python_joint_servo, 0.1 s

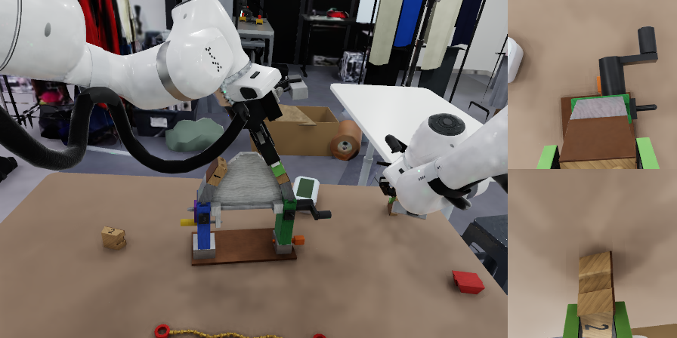R joints -3 23 1 -115 -23 169 -145, 722 -427 49, 49 -11 -87, 23 97 0, 23. L joints -13 14 -25 -98 -19 130 58, 546 -55 237, 7 -47 -88, -99 -14 0, 53. Camera -115 16 593, 87 -3 -49, -1 -100 6
right.servo_j([-0.060, 0.410, 0.012, -2.012, -0.407, 2.943, -2.536])
right.gripper.move(0.023)
left.servo_j([-0.219, 0.242, -0.428, -1.704, -0.324, 2.261, 1.005])
left.gripper.move(0.053)

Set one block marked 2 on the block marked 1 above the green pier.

right.servo_j([-0.061, 0.410, 0.013, -2.012, -0.407, 2.943, -2.536])
right.gripper.move(0.000)
left.servo_j([-0.220, 0.237, -0.428, -1.701, -0.318, 2.251, 0.999])
left.gripper.move(0.059)
